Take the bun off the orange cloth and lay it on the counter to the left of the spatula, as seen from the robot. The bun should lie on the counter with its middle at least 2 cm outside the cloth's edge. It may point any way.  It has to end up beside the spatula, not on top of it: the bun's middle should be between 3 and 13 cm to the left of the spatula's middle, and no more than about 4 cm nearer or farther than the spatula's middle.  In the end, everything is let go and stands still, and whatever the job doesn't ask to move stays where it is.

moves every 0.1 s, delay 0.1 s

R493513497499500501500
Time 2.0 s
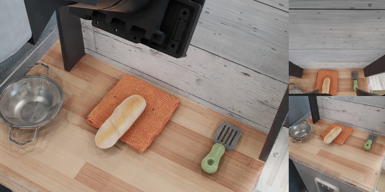C553 R502591345538569562586498449074

R487526494498500501500
R480541489496500503500
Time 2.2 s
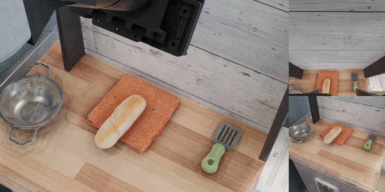C553 R501591346539567564586498450074

R481543487494500505500
R482546488493501505500
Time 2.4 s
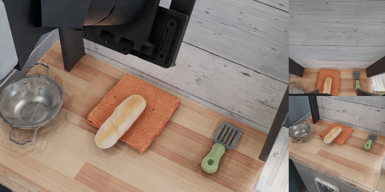C553 R498595344538567564587497451074

R482546489494501504500
R478551487494501505500
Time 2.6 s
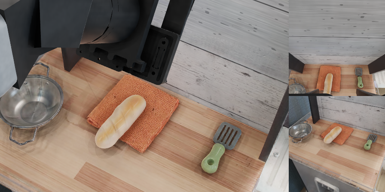C553 R496601344537569563588498452074

R483544487494502505500
R483543488494502505500
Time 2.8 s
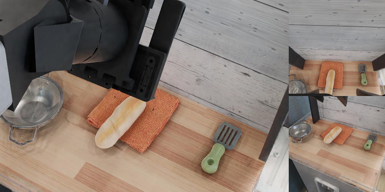C553 R493607343535571562588498452074

R484541490495502504500
R483542488495502504500
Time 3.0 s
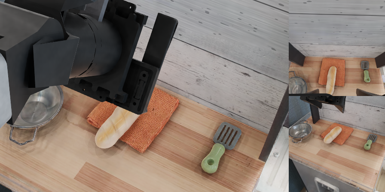C553 R491611342534571561588498452074

R485540487494502504500
R489532488495503503500
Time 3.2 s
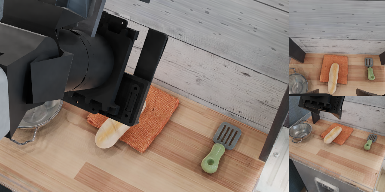C553 R489616341533573560588499453074

R490528490496502503500
R491526490496502503500
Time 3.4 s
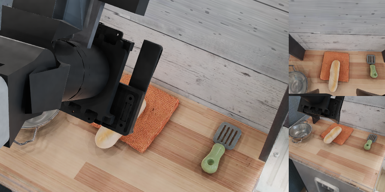C553 R488619341533573559588499453074

R491525490495502503500
R492524490495502503500
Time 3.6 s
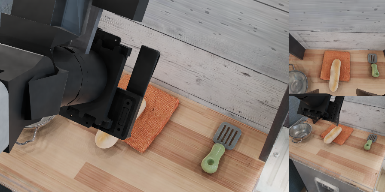C553 R487621341533574559588499452074

R492523491496502502500
R492525490495502503500
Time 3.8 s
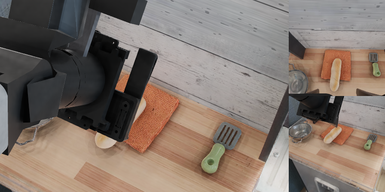C553 R486622341533573559588499452074

R492526489494501503500
R494523490495501503500
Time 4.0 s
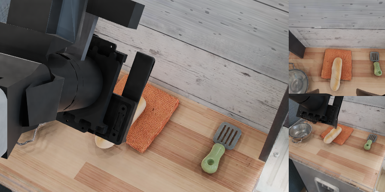C553 R486623341533574559588499452074

R494521490495501502500
R494520490495501503500
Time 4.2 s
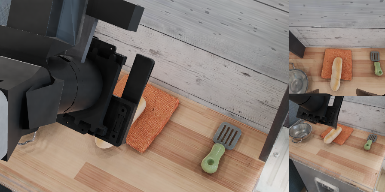C553 R486624341533574559588499452074

R495519490495501503500
R495518490495501503500
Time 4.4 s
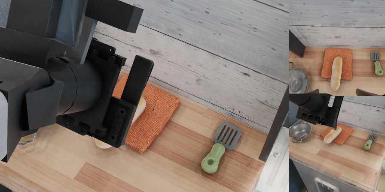C553 R485624341533574559588499452074

R495518490495501503500
R496515492496501502500
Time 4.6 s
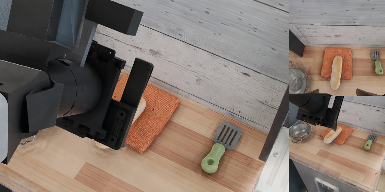C553 R485626340532575558588499452074

R497510496497501501500
R498505498
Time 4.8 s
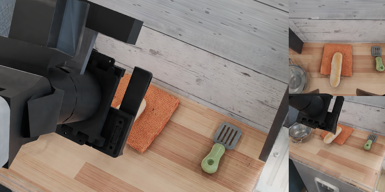C553 R484628339532576557587499452074

R500502499
hold
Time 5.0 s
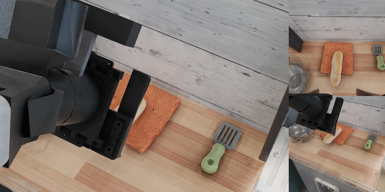C553 R484629338532577556587499451074

hold
hold
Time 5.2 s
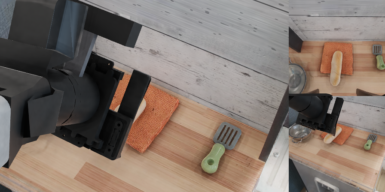C553 R484629338532577556587499451074

hold
R504508510502503499500
R507515520504506498500
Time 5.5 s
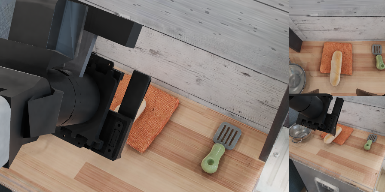C553 R484629339533576556587499451074

R509524523503508498500
R510527520502508498500
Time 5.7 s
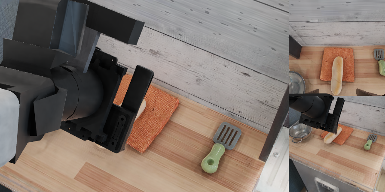C553 R486631344535573558586499449074

R508518511501506499500
R508515508499504500500
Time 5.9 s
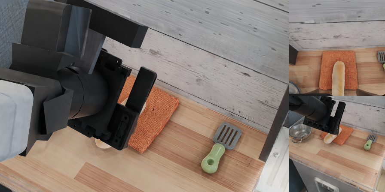C553 R487636347538572558584499445074

R508513511
R507510510
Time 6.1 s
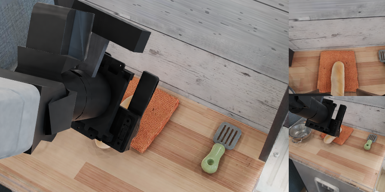C553 R488639348539573556583499444074

R506505509
R507501510
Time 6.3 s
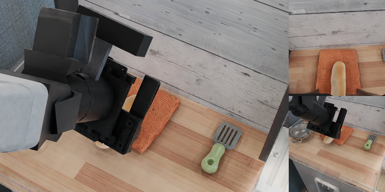C553 R488642349539574555583498444074

R506499509502501499495
R506497507502501499495
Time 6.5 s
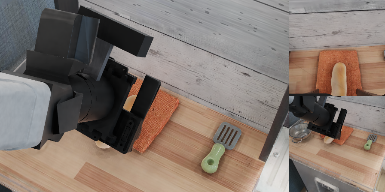C553 R489643350539574555583498444072

R506494506502501499490
R505494506502501499490
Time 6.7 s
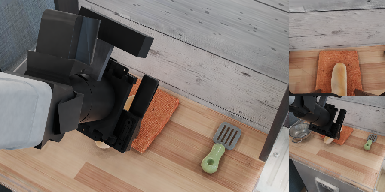C553 R489643350539574555583498444065

R505494505502501499490
R505495505502500500490
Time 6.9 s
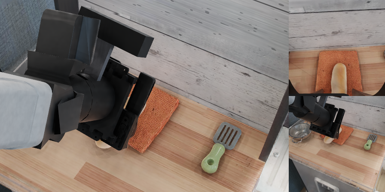C553 R489643350539573555583498444056

R504495505502500500490
R503495505502500500490
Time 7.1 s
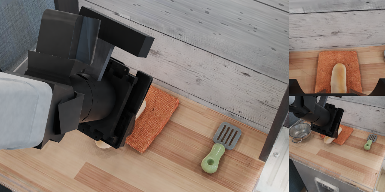C553 R489643350540573555582498443046

R502495506502500500490
R501495506502499500490
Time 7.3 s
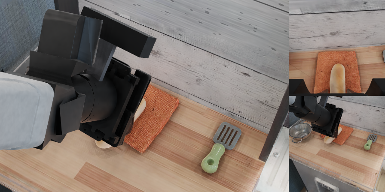C553 R490643350540573555582498443037

R501496504501499500490
R500498502500499500490
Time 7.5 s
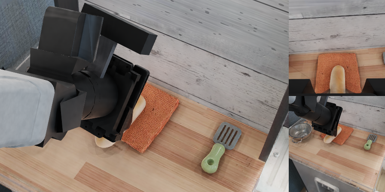C553 R490642351540572556582499443029

R500500501500500500495
R500500500500500500490
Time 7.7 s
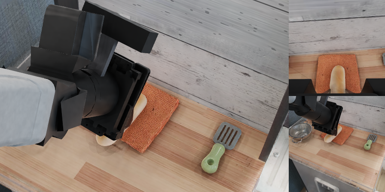C553 R490642351540572556582499443027

R499501499499500500495
R499501499500500500495
